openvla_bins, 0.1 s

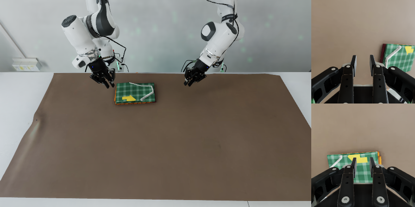R -238 -96 922, 30 67 67, -95 14 29, 28. L 181 -112 988, -47 66 59, -84 -14 -52, 28. Camera 879, 1 -59 -81

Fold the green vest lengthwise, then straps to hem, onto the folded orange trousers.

118 133 124 130 128 128 82 136 130 124 130 131 126 81
